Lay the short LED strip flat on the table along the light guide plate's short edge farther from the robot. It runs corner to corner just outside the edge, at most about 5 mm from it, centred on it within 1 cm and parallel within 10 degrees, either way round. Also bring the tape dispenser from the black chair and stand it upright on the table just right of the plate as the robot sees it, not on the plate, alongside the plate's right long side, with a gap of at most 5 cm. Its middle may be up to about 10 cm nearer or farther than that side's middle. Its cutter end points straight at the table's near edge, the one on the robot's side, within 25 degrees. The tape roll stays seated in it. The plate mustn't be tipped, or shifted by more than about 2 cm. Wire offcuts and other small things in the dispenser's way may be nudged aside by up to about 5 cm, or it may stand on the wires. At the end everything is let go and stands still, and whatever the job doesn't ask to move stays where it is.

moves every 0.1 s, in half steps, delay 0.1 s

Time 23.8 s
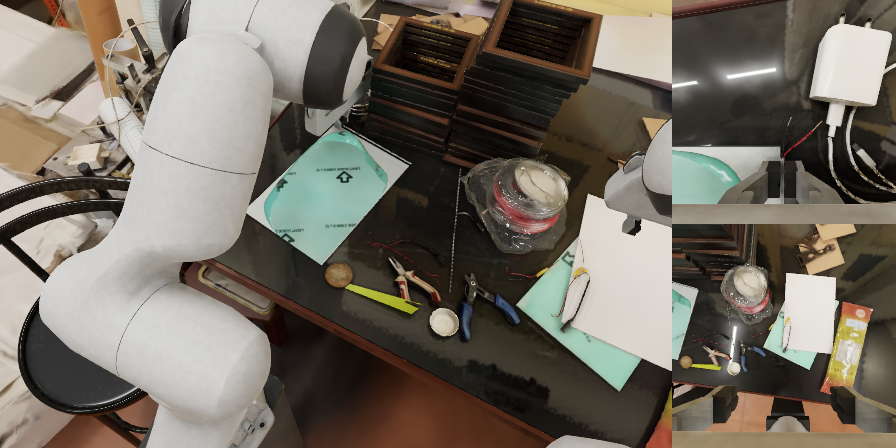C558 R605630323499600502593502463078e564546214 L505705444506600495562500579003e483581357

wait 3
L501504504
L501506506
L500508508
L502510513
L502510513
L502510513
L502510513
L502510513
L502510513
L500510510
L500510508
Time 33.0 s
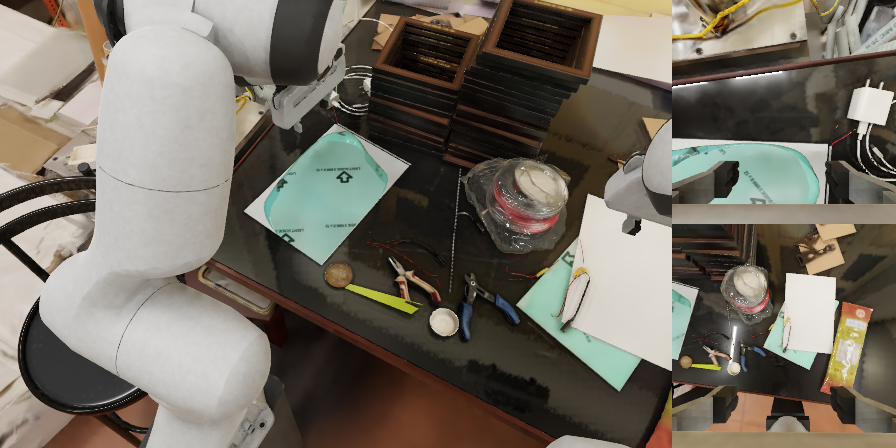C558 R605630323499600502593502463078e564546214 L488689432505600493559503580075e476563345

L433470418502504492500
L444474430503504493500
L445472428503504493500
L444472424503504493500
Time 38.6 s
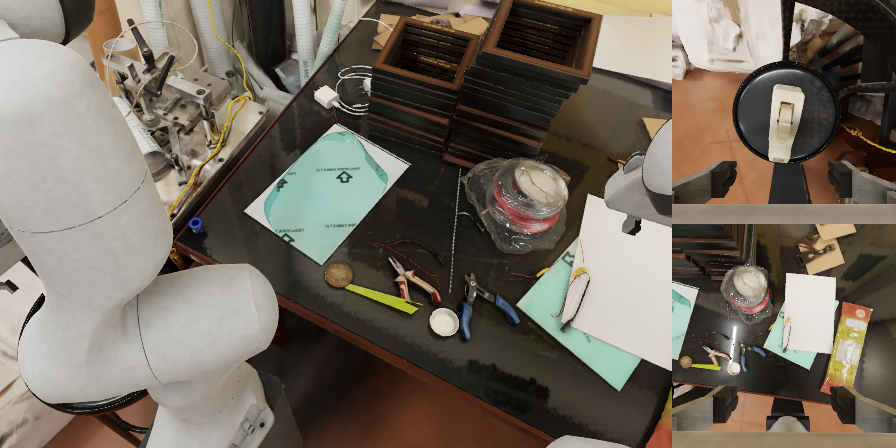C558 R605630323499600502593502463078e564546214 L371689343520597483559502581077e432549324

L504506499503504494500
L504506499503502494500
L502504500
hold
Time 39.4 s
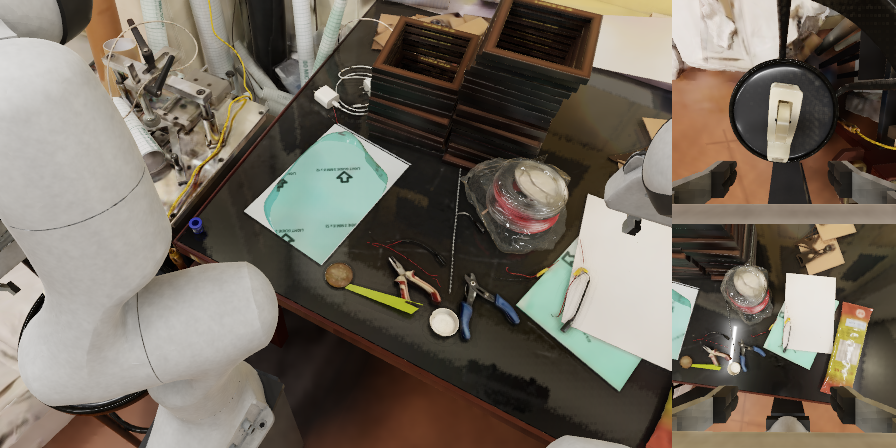C558 R605630323499600502593502463078e564546214 L372689343522596484560500580077e431550325

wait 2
L500530500500506500500
L502560500500512500500
L500574498498516502500
L495592495497518504500
L493598497497518506500
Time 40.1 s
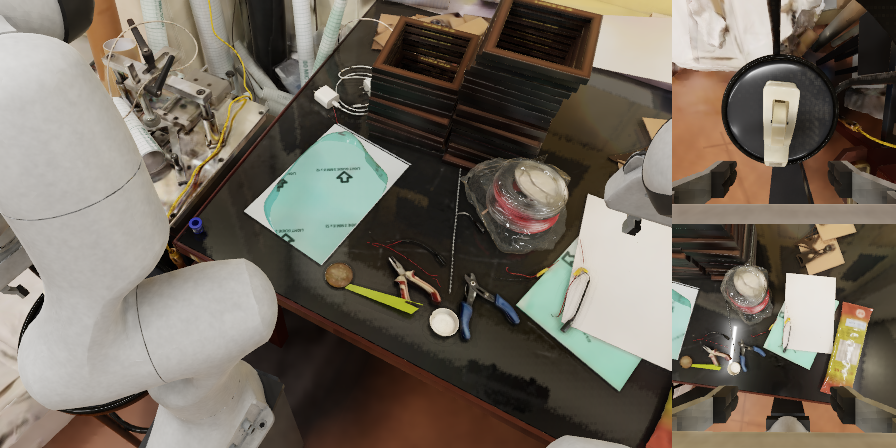C558 R605630323499600502593502463078e564546214 L373695343523596484563497577077e429553329

L488588498497516506500
L486580497497512506500
L486568499499508506500
L485558501501504506500
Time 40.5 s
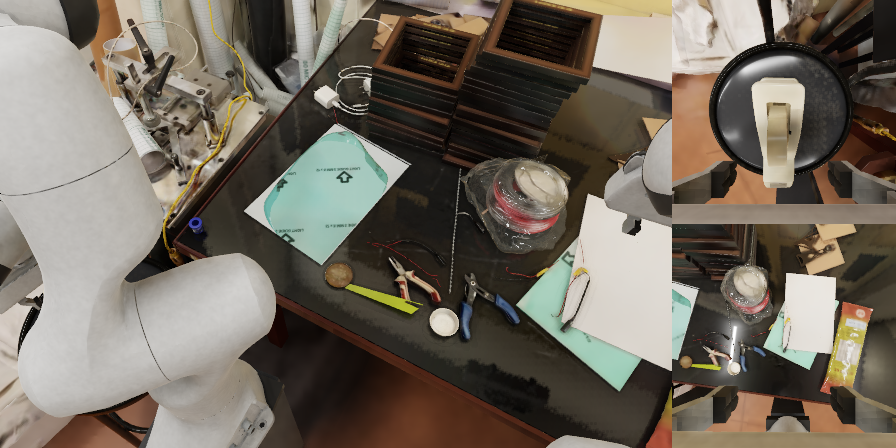C558 R605630323499600502593502463078e564546214 L374708342523596481568498573077e424561338

L485538501501502506500
L485530501501502506500
L485526503501502506500
L485524503501502506500
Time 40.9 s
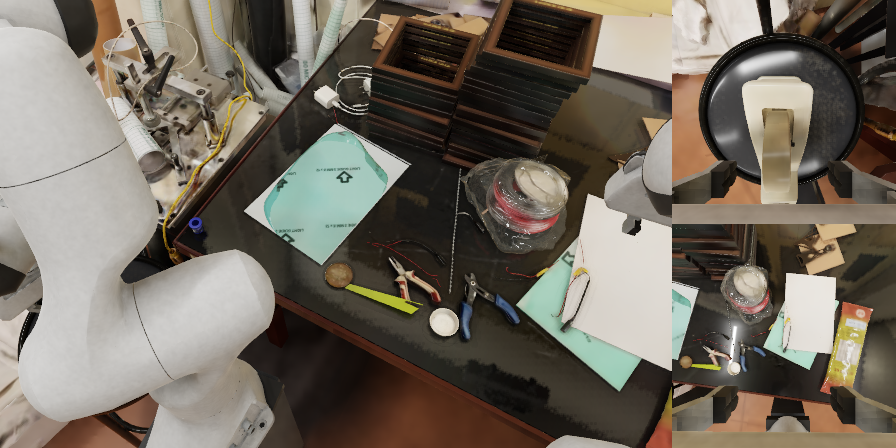C558 R605630323499600502593502463078e564546214 L374715342523595481569498572077e420566342

L487522502501502506500
L487522502500502508500
L487522502500502508500
L487522502501502506500
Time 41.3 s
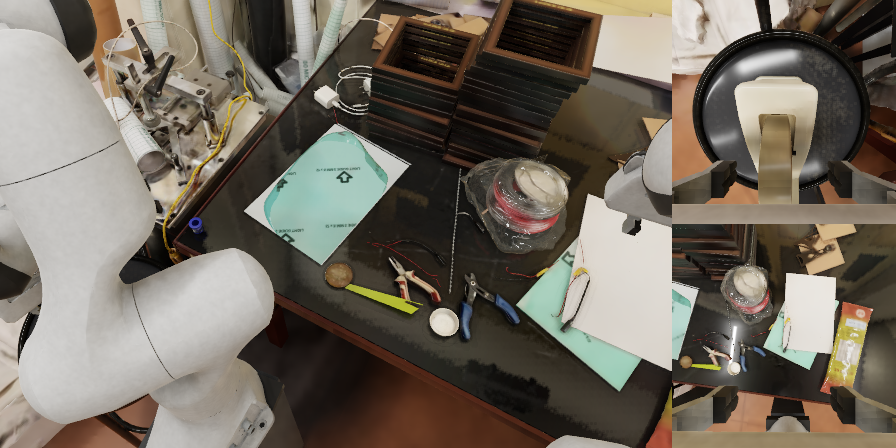C558 R605630323499600502593502463078e564546214 L374718342523595481569498572077e418569343

L487516502501502506500
L485510501501502506500
L485504501500500508500
L487500502502500509500
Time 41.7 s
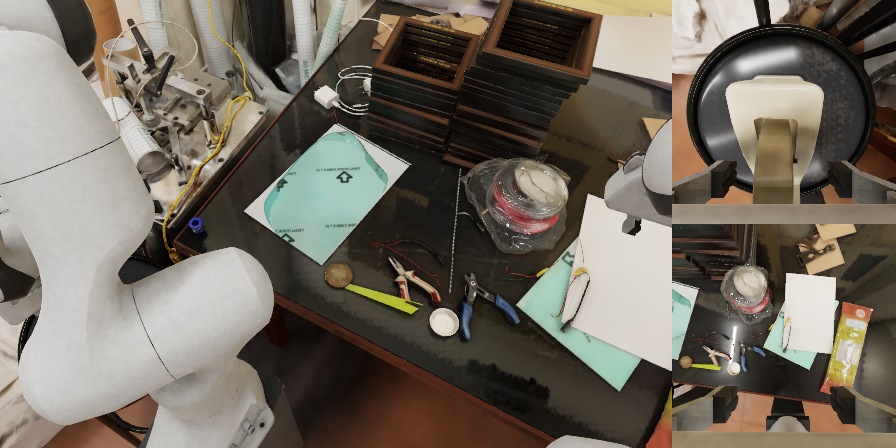C558 R605630323499600502593502463078e564546214 L374721342523595480569498572077e417571344

L487498502502500509500
L489498502501502506500
L492498498
L496498499
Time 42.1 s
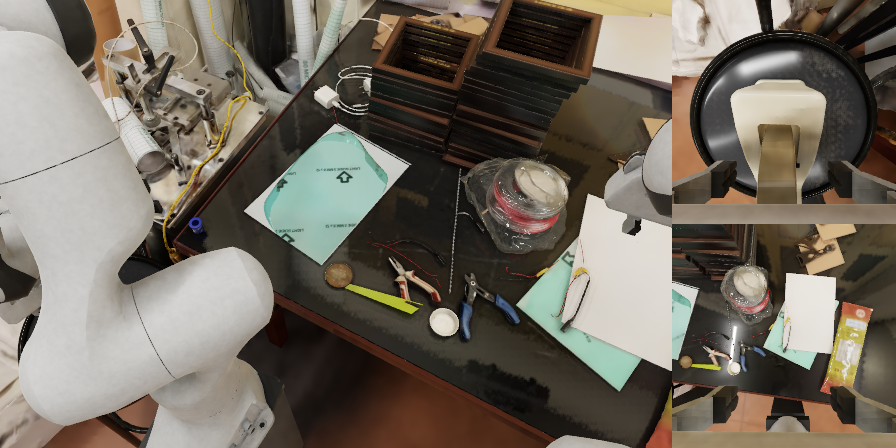C558 R605630323499600502593502463078e564546214 L372721343521596481569499572077e417571344

hold
hold
hold
hold
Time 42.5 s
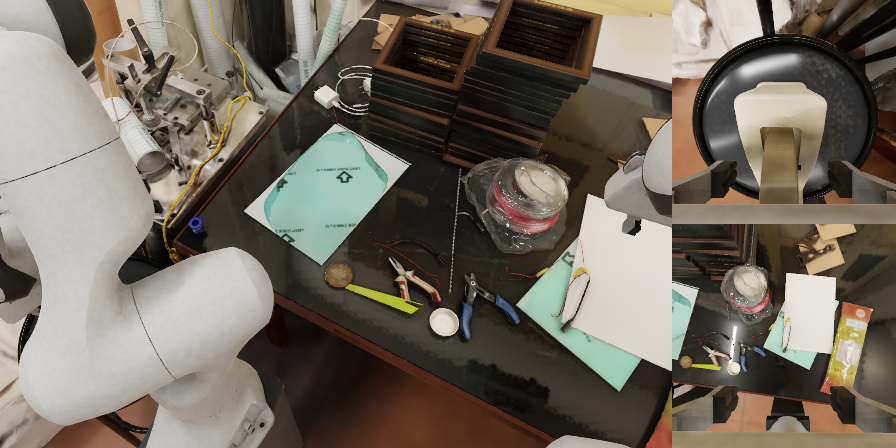C558 R605630323499600502593502463078e564546214 L372721343520596481569500572077e417571344

L498504500
L494508501
L494508501
L493514503
L493518503
L493516505
L495518505
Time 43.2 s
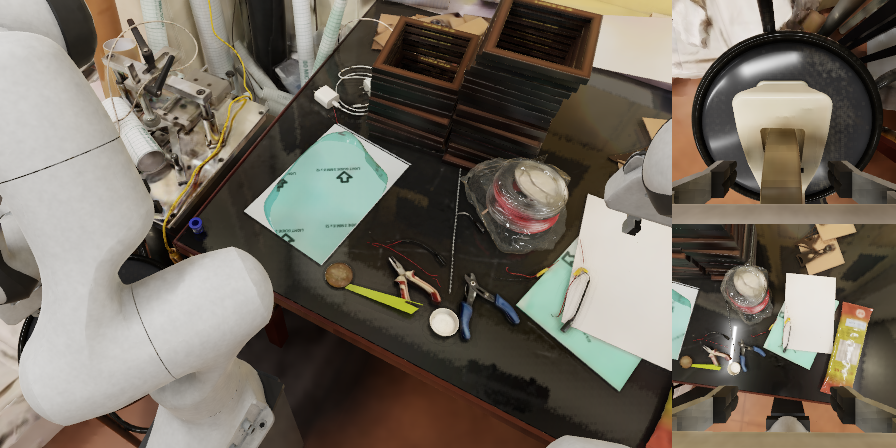C558 R605630323499600502593502463078e564546214 L372722342520596480570500572077e416572345

L495520505
L495516505
L497518504
L500518502
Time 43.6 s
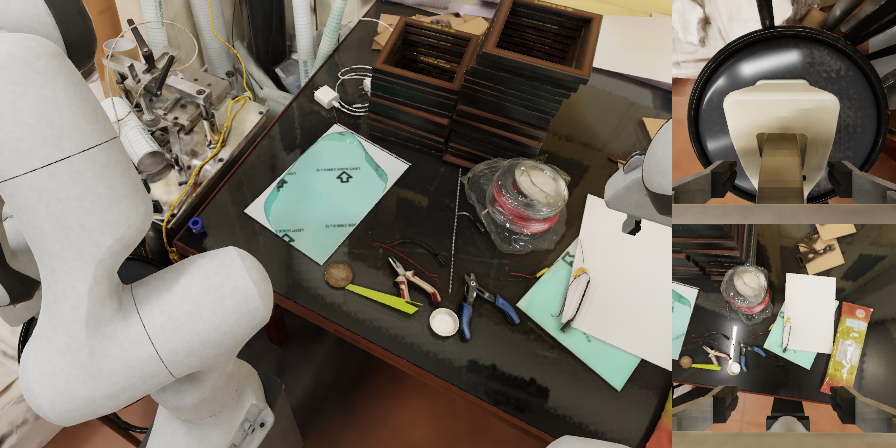C558 R605630323499600502593502463078e564546214 L372724342520596480570501571077e415574346

L497516504
L497512504
L495508505
L495508505
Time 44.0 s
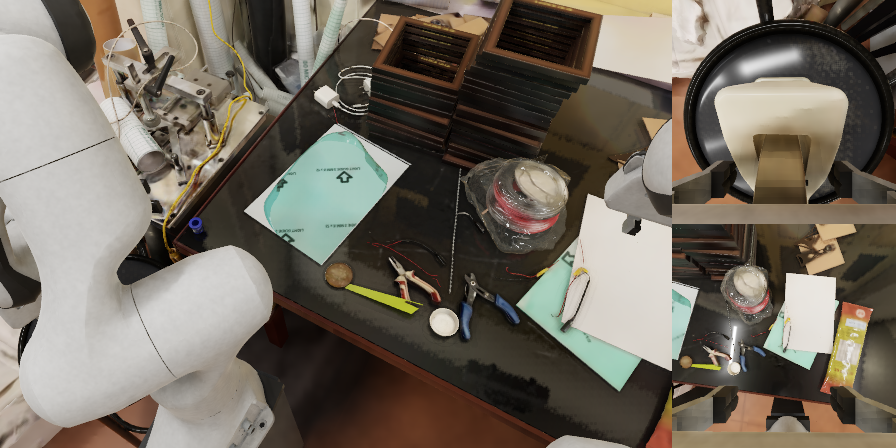C558 R605630323499600502593502463078e564546214 L372725342520596479570501571077e415575346

L497508506
L497506506
L497506506
L497506504
L498506502
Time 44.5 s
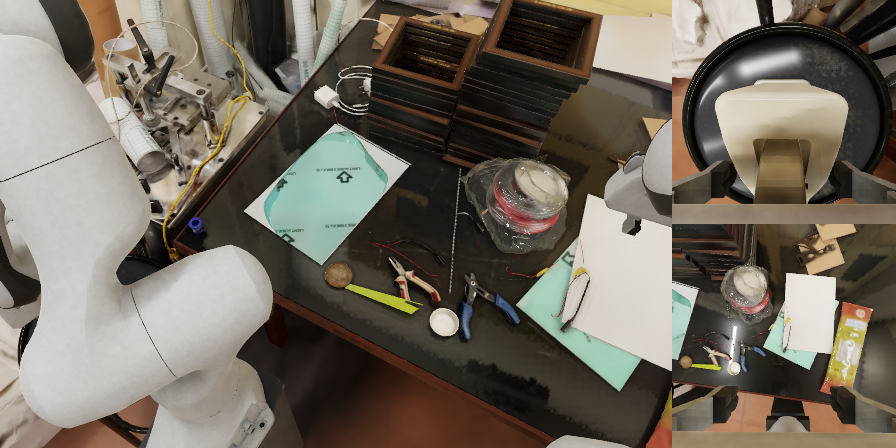C558 R605630323499600502593502463078e564546214 L372725342520596481570500572077e414575346

L500500500
L500500500
hold
hold
L500500500500500500460
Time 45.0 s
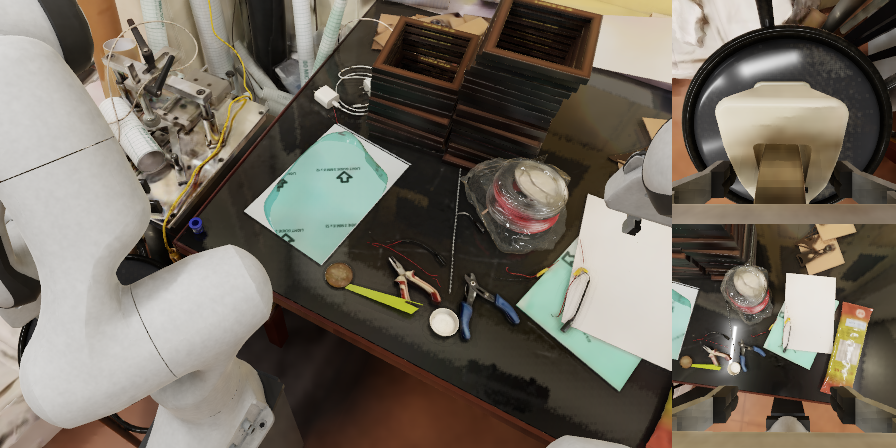C558 R605630323499600502593502463078e564546214 L372726343520596481570500572077e414575346

L500500500500500500460
L500500498500500500460
L500500498500500500460
L500500498500500500460
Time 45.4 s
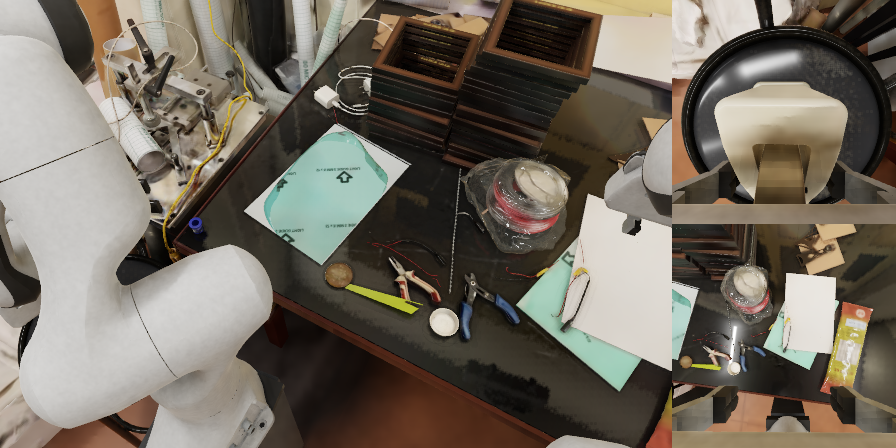C558 R605630323499600502593502463078e564546214 L372726343520596481570500572068e414575346

L500488498
L500478498
L500466498
L500456498
L500456498
L500456498
L500456498
L504456501
L507458503
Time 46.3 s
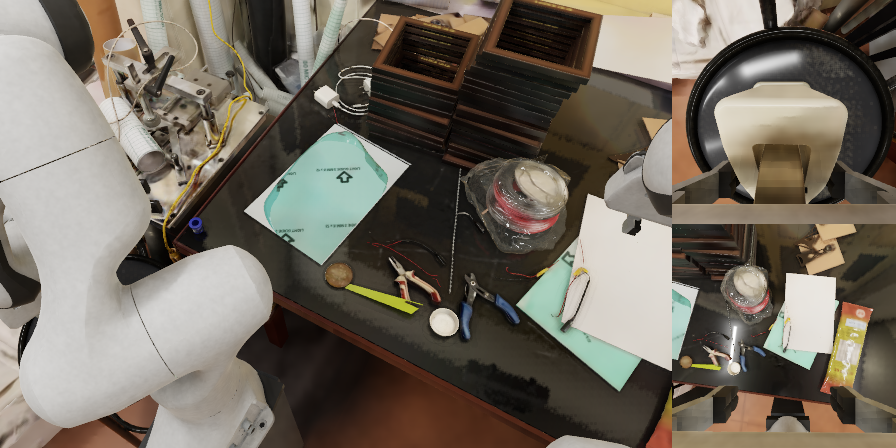C558 R605630323499600502593502463078e564546214 L371725342519596480570501572068e415574346

L509464508
L506472509
L503482507
L499492504
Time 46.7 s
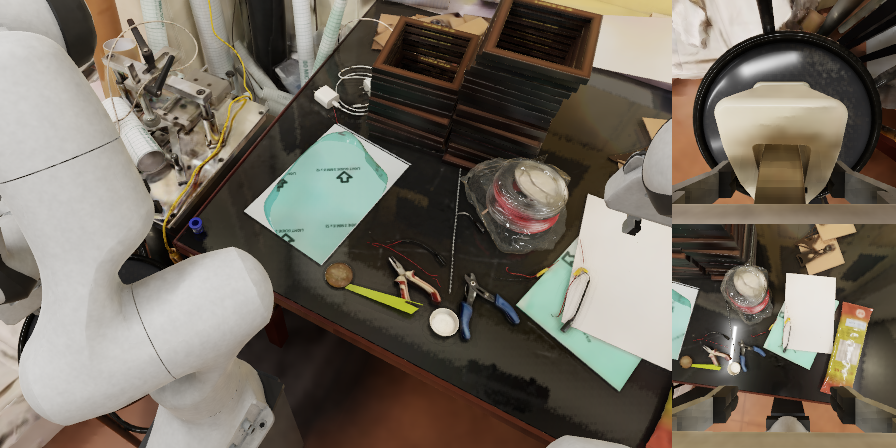C558 R605630323499600502593502463078e564546214 L372721342520596481570500571068e417571344

hold
L496506499
L496508499
L496508499
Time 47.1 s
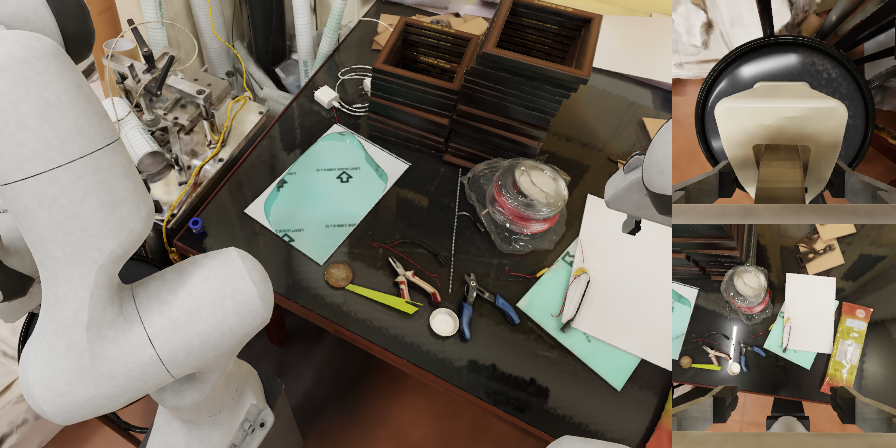C558 R605630323499600502593502463078e564546214 L372719343520596481570500572068e418569343

L498484500
L500462498
L506420499
L512380502
L529354510
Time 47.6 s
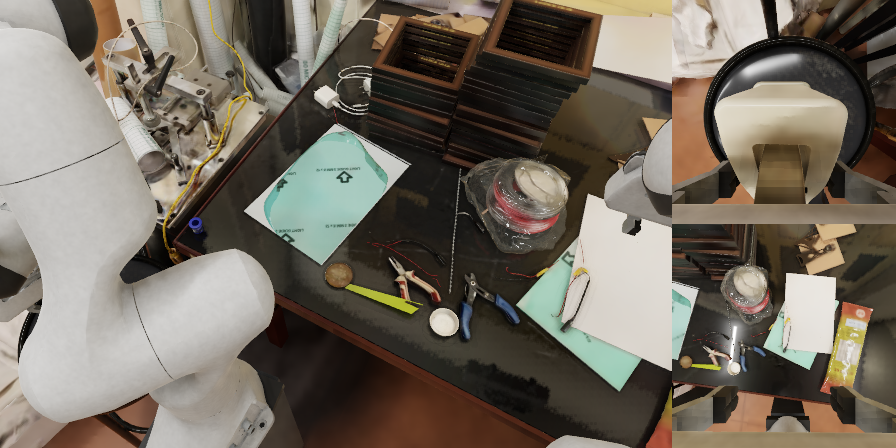C558 R605630323499600502593502463078e564546214 L371715342519596479570502571068e420566341

L548342515
L578350528507510497490
L603360534509522498490
L622376544509530498490
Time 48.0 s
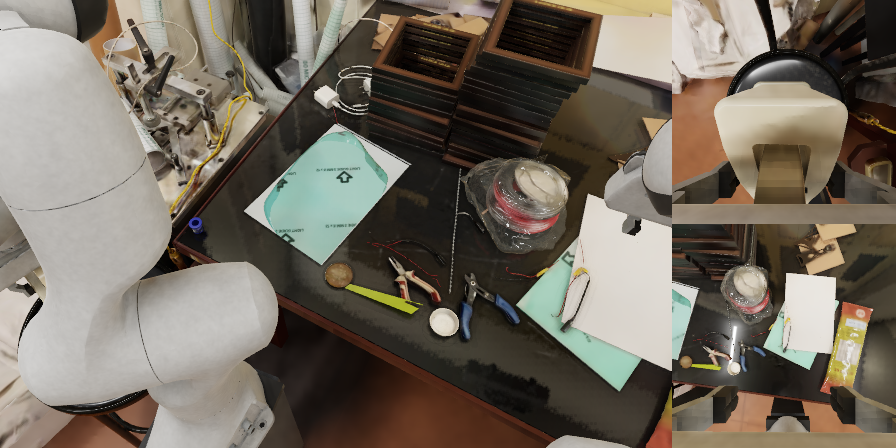C558 R605630323499600502593502463078e564546214 L376694343518595476572504569068e432552329

L633386550509532498490
L623406548511528496490
L610422544511524498490
L594434539511522498490
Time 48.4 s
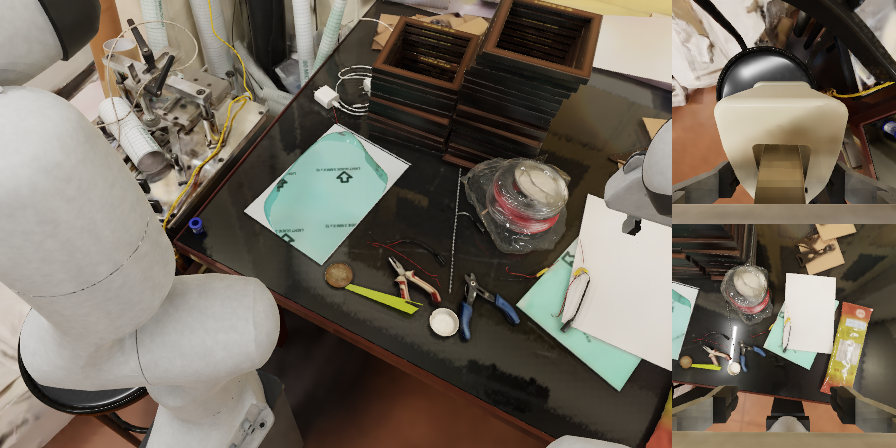C558 R605630323499600502593502463078e564546214 L394680349515595473583503556068e440542307

L567450531508516500490
L564458535506516499490
L568462538506518501490
L579462542504522501490
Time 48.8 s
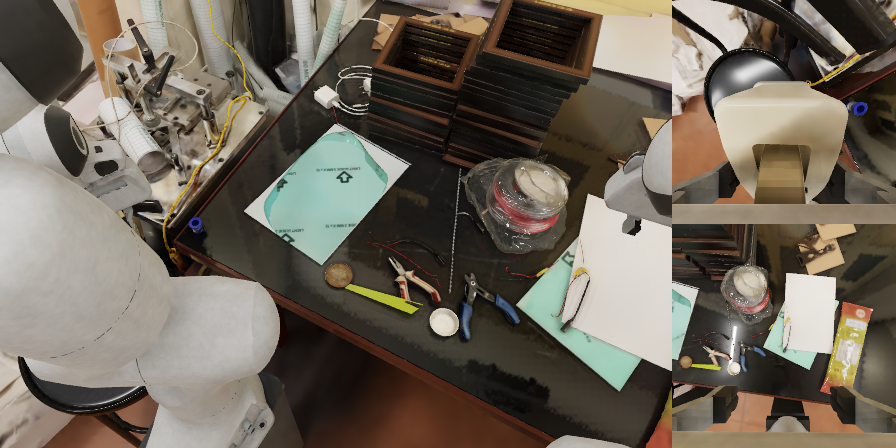C558 R605630323499600502593502463078e564546214 L406675352514596474588500548068e442540294

L566466539504518501490
L568468540504520501490
L572472539504522501490
L581472542504526501490
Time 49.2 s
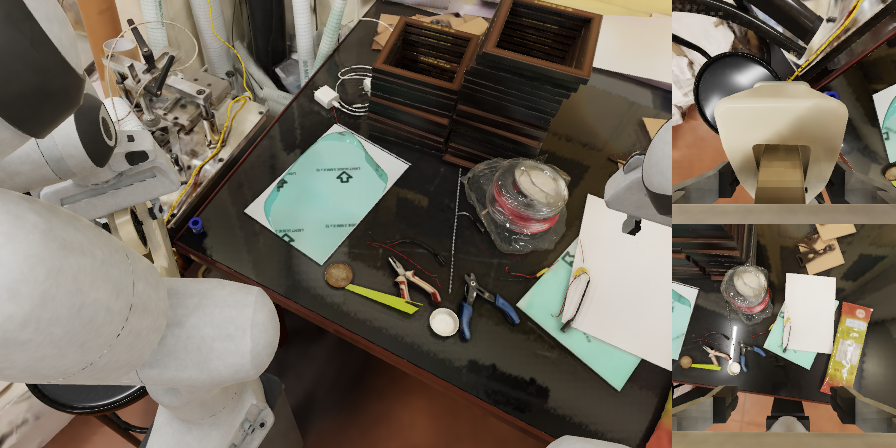C558 R605630323499600502593502463078e564546214 L417672356511596473592500539068e443540290

L568476538504522501490
L572478539504520501490
L576480539504520501490
L588482542502522498490
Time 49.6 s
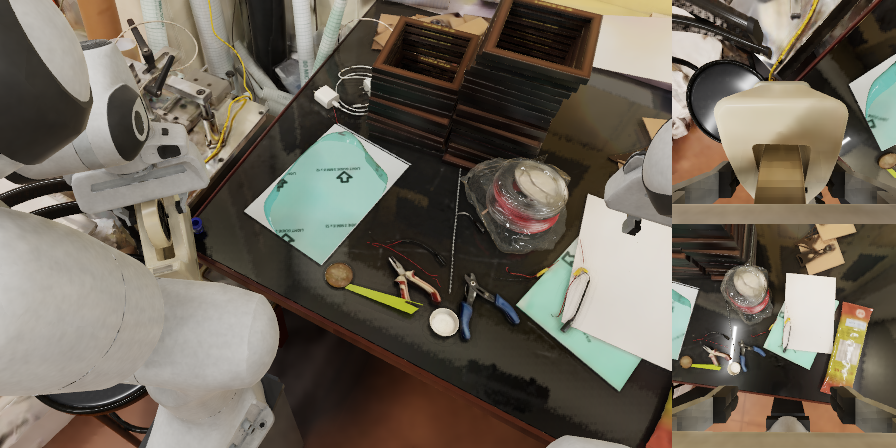C558 R605630323499600502593502463078e564546214 L428671359507596472596501527068e444540289

L574484537502518498490
L580486540502518498490
L582488540503518496490
L591490544503520496490
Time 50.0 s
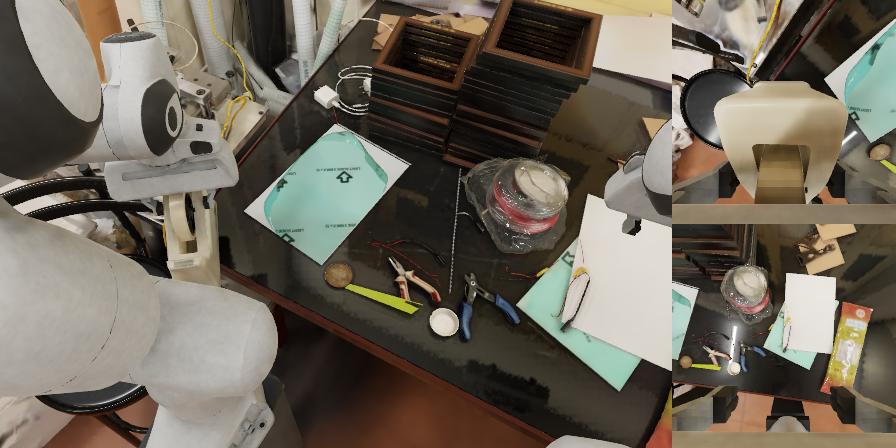C558 R605630323499600502593502463078e564546214 L439670362503596472599501516068e445540290

L578490540502516498490
L579492544502518498490
L582496549500520498490
L591496555500522498490
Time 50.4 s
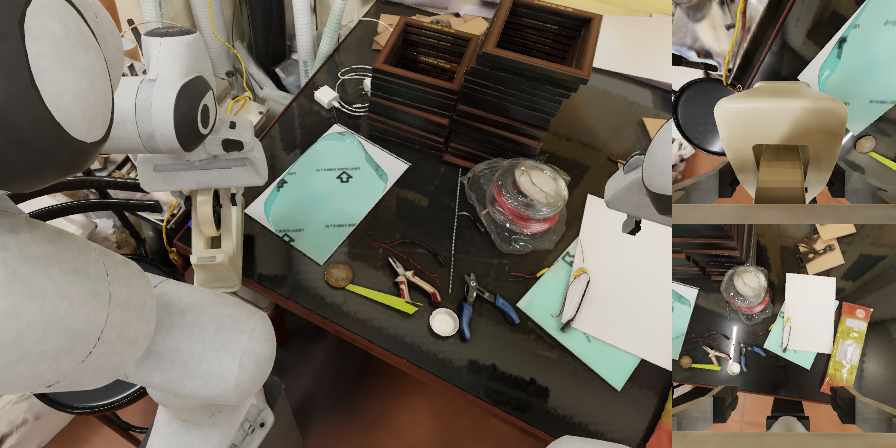C558 R605630323499600502593502463078e564546214 L450670364501596472600501506068e446540291

L577498554500518498490
L583500555500518498490
L587502556500520498490
L597502558500522498490
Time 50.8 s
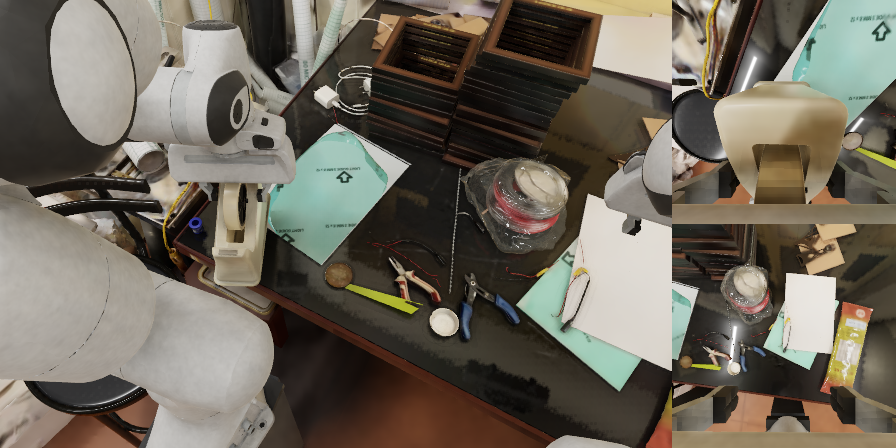C558 R605630323499600502593502463078e564546214 L461670367498596472600501496068e449539295

L583502553500520498490
L587502554501520496490
L593502555501522496490
L603502557501524496490
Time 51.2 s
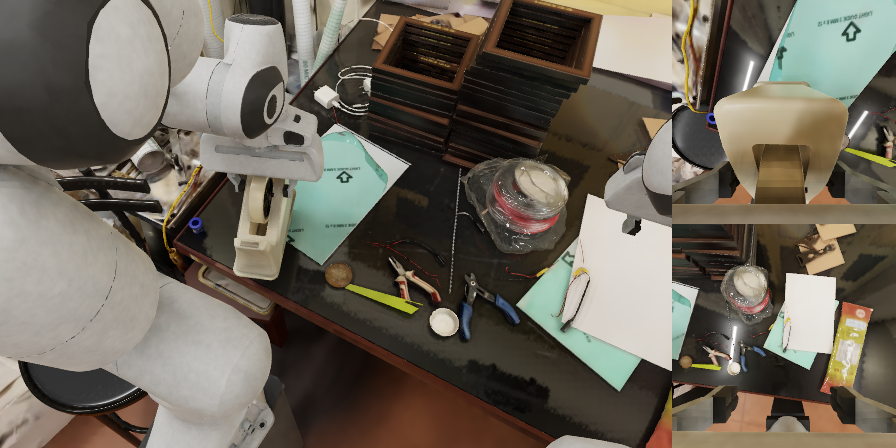C558 R605630323499600502593502463078e564546214 L472670371494596472599502486068e453540300

L590502552501520496490
L594504551499522496490
L596506551499522496490
L606506553497524493490
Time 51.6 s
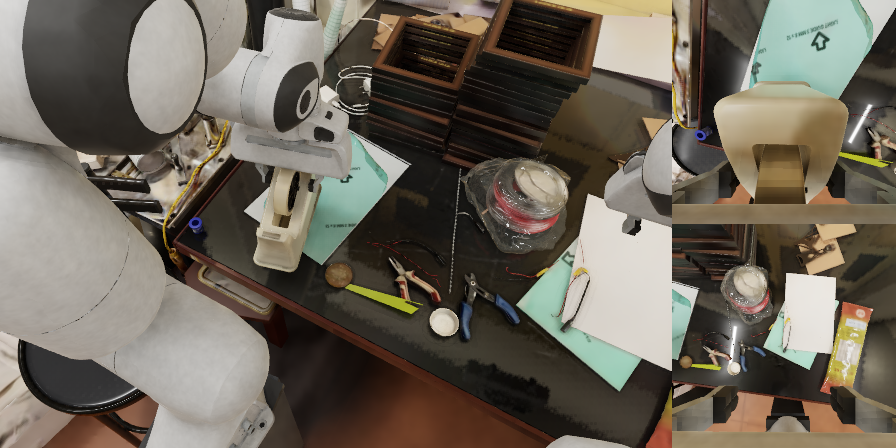C558 R605630323499600502593502463078e564546214 L483670375491596474597503476068e458540305

L593504547497520493490
L597504545497522495490
L601504546495524495490
L611502548495526495490
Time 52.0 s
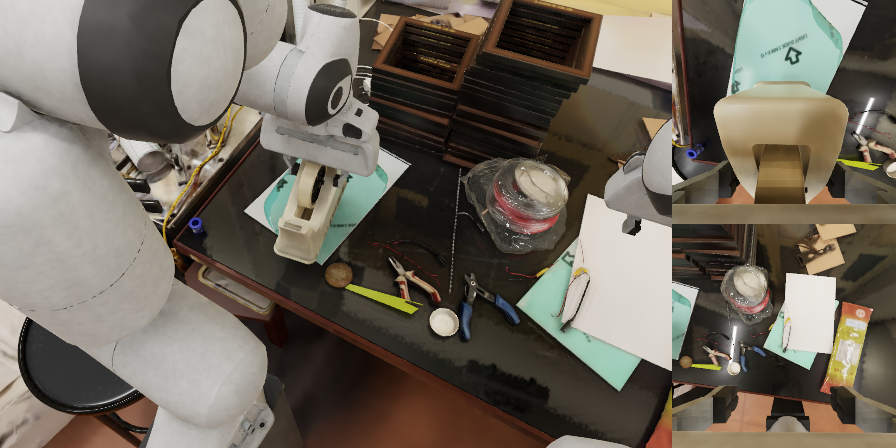C558 R605630323499600502593502463078e564546214 L494671379488596476594503467068e463542310

L596502543495522495490
L602504542495522495490
L604506543495524495490
L614506545495526495490
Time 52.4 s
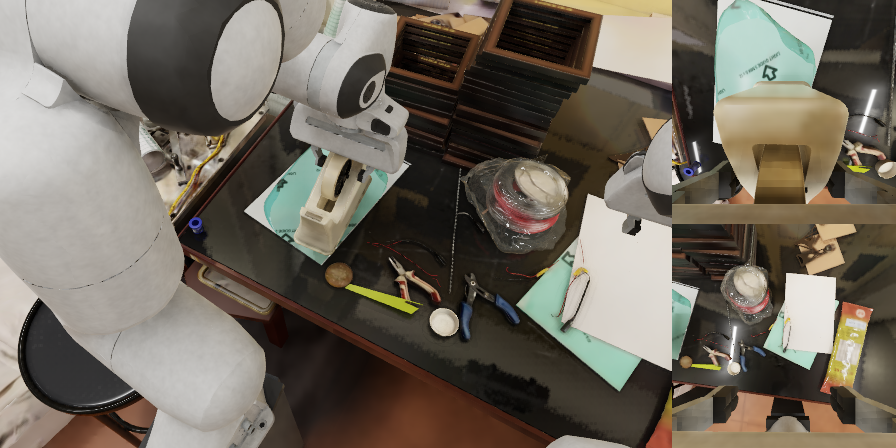C558 R605630323499600502593502463078e564546214 L505671383485596477590503457068e468544315

L598504540495522495490
L601510538495524495490
L603514538495526495490
L610518540495530495490
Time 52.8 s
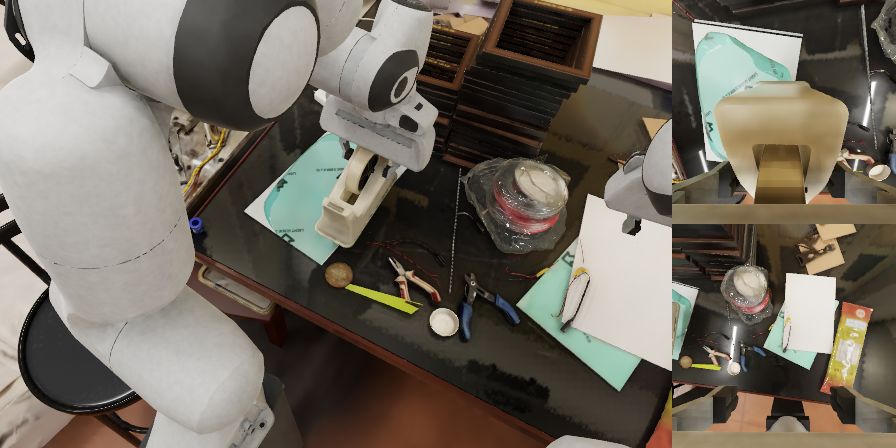C558 R605630323499600502593502463078e564546214 L517672386484596478585503448068e474547320

L591516534494524497490
L586526531494516497490
L578532528494510497490
L575534525496508497490
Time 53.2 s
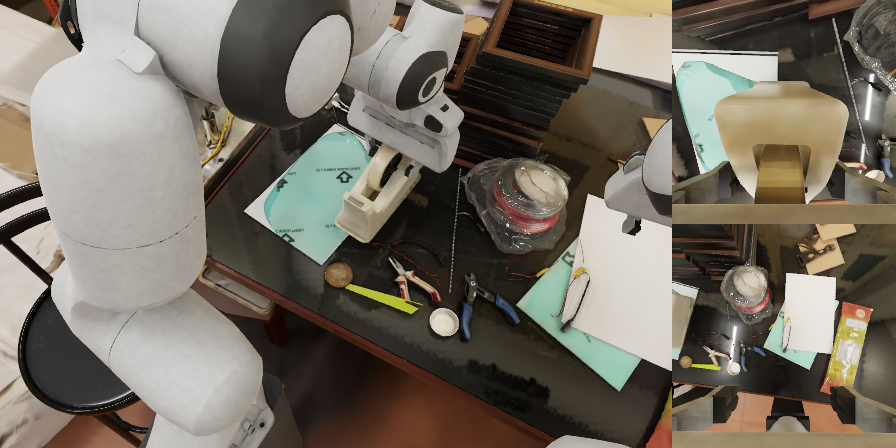C558 R605630323499600502593502463078e564546214 L527674389482596479580502441068e480550324

L561526520496506497490
L558526515
L552524514
L551522512
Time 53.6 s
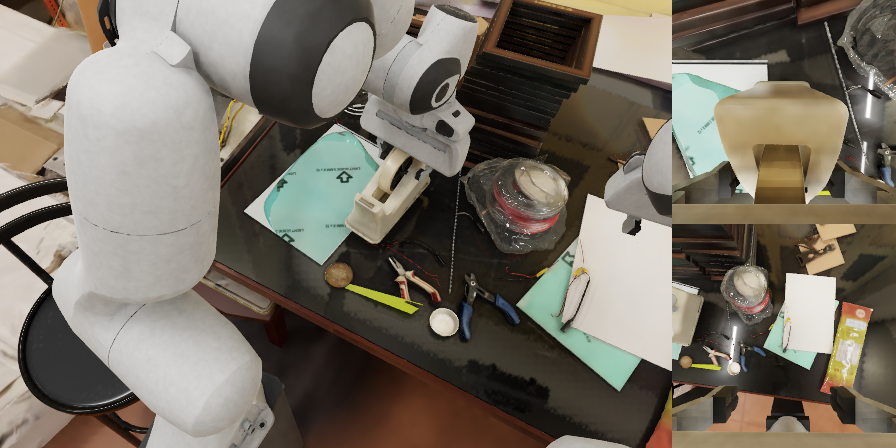C558 R605630323499600502593502463078e564546214 L532678390481596479579502439068e484554328

L549522512
L547520511
L547520511
L545520511
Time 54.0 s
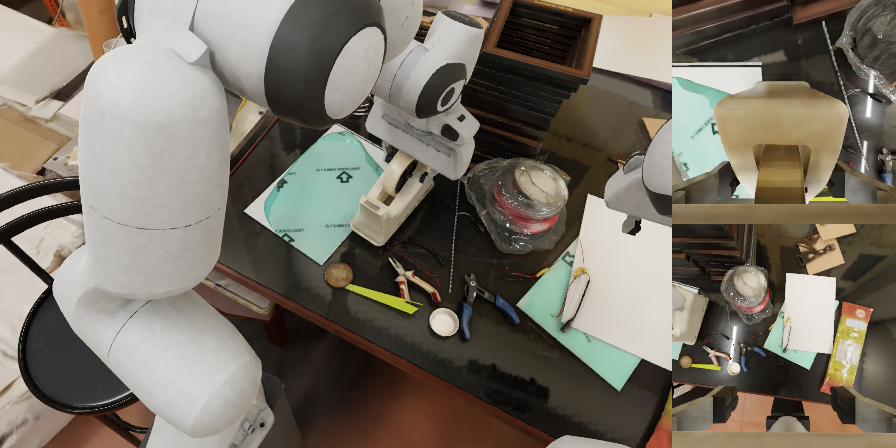C558 R605630323499600502593502463078e564546214 L535681390481596478579502438068e486556330

L545520511
L543516510
L541512510
L537508509501500494490
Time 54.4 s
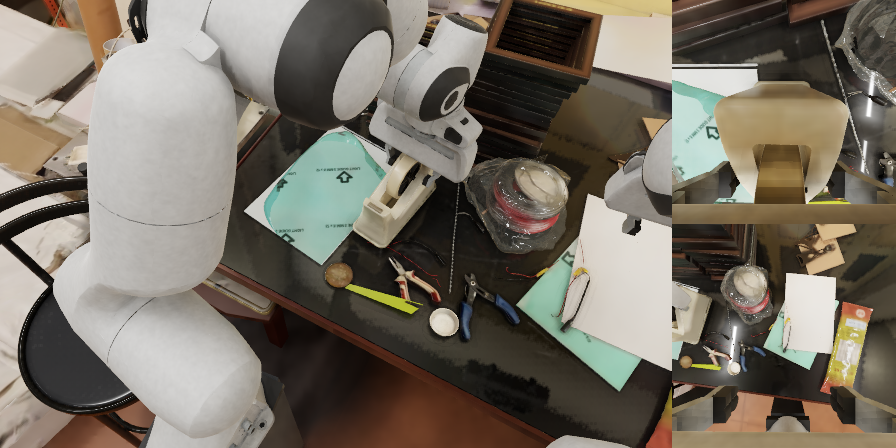C558 R605630323499600502593502463078e564546214 L536683390480595478579502438068e487557331

L535506509501500494490
L533504508499500494490
L529504508
L521506506
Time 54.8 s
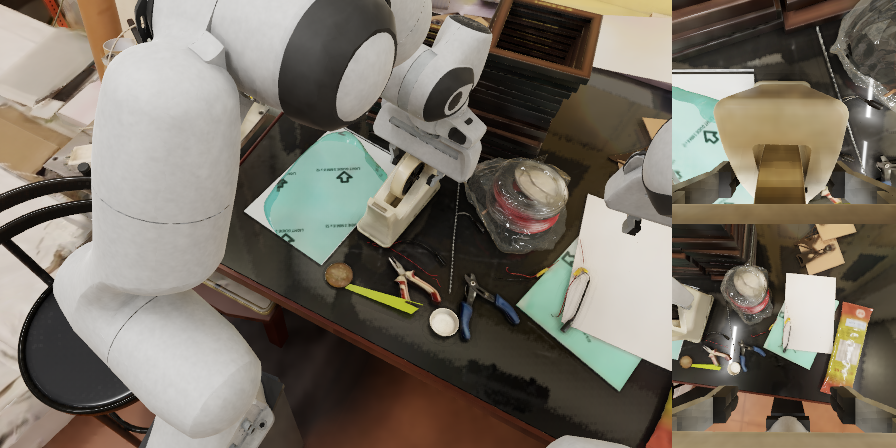C558 R605630323499600502593502463078e564546214 L539683391481596478578502438068e488558332

L511504504
L502504502
L498500500
L496498499
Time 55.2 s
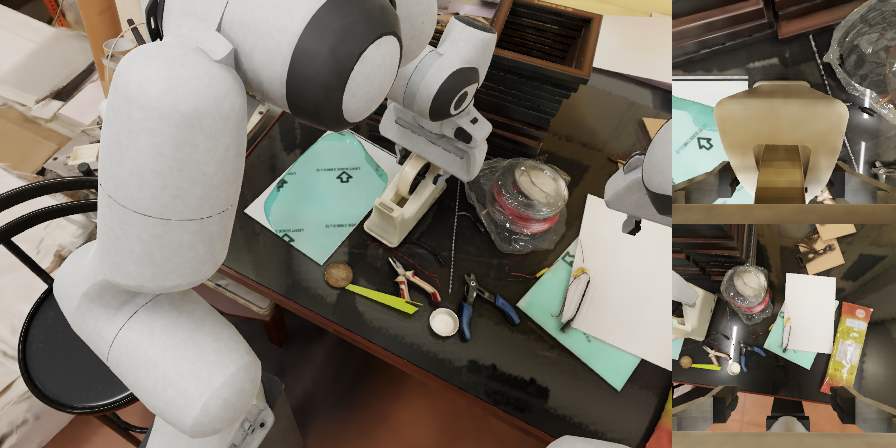C558 R605630323499600502593502463078e564546214 L541684392482596478579500438068e489560333

L496496499
L496496499
L498496498
L498496498
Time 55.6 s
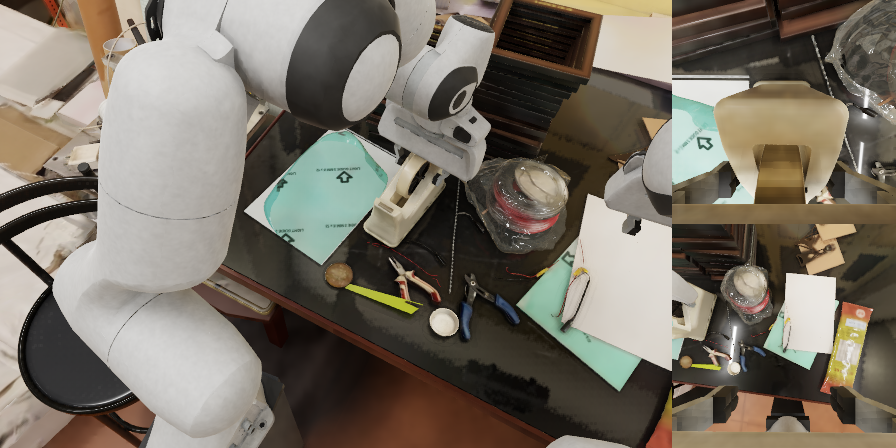C558 R605630323499600502593502463078e564546214 L541684392483596477579500439068e489560333

L498496498
L498496498
L498496498
L498496498
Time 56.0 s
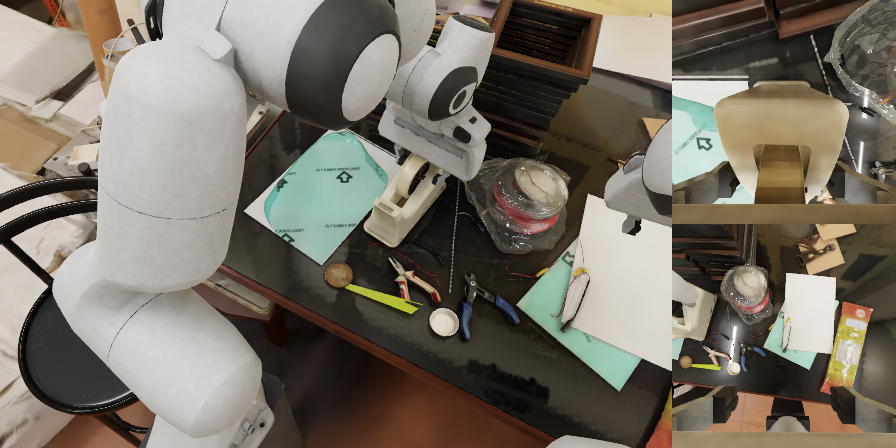C558 R605630323499600502593502463078e564546214 L541684392483596477579500438068e489560333

L498502498
L498506500
L500512500
L500518500
L502522500
L502528500
L504532503
L504532503
L504528503
